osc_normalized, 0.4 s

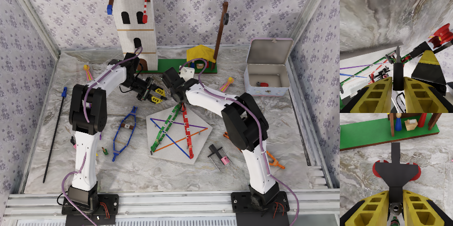R 451 -54 68, 63 -14 -77, -22 -98 0, 18. L 410 46 80, -17 -81 -56, 71 -50 51, 14. Camera -152 2 953, 49 1 -87, -1 -100 -2

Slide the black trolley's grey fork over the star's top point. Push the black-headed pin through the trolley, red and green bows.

[-0.034, 0.014, 0.005, 0.001, 0.023, 0.000, 1.00, 0.000, 0.000, 0.000, 0.000, 0.000, 0.000, 1.00]
